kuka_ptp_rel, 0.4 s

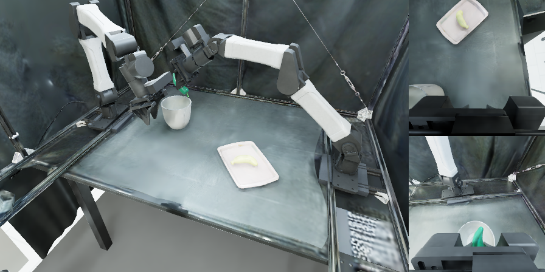R joints -4 143 145 -40 -1 -1, 85 161 185, 9 78 -61, 99 -11 1, 20. L joints -30 86 70 -51 -12 -17, -114 182 147, 2 -43 -90, -99 9 -7, 38. Camera -709 -248 599, 75 29 -60, 36 -93 0

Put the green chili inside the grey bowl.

R: PTP_REL {A1 0.09, A2 -0.37, A3 -4.49, A4 7.07, A5 0.10, A6 0.24}
R: GRIP(0.0)
L: GRIP(40.1)
